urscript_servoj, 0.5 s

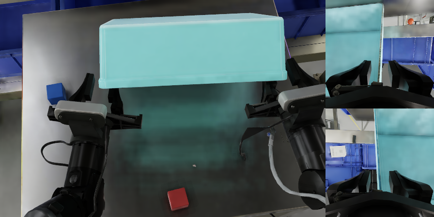R joints 26 80 -21 30 -52 -18, 369 -222 157, 99 5 -11, -5 100 -3, 32. L joints -43 94 -35 -38 -54 24, 390 98 146, 97 -22 -12, 22 97 4, 32. Camera 66 29 763, 38 -5 -92, -14 -99 0
servoj([0.4532, 1.3917, -0.3613, 0.5160, -0.9155, -0.3198]) # right
rq_move(159) # right
servoj([-0.7468, 1.6477, -0.6131, -0.6648, -0.9461, 0.4150]) # left
rq_move(161) # left

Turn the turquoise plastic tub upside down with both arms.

servoj([0.5570, 1.2608, -0.2076, 0.6720, -0.7249, -0.3963]) # right
servoj([-0.8788, 1.5524, -0.4708, -0.8961, -0.8367, 0.4984]) # left
rq_move(157) # left
